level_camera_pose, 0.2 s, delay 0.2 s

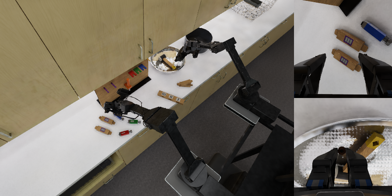R 255 1089 1042, -29 95 10, -38 -2 -92, 15. L -234 998 492, -51 84 19, 85 52 -2, 63. Camera 1132, 0 86 52, 100 0 0
R564772511471595510462498408015 L441750373449584519585552498063

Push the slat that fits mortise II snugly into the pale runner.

R564774511472595510462498408000 L439755369453587515588545517064
